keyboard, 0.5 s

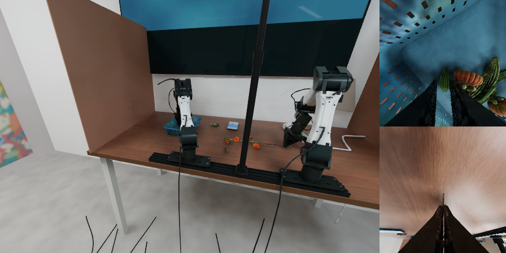R 553 438 778, -31 95 4, -16 -1 -99, 1. L -65 438 1099, 1 100 -1, 70 -1 -72, 24. Camera 459, 0 38 92, 100 0 0

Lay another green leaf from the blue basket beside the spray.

R> x1 L> d2 r3 w1 x11
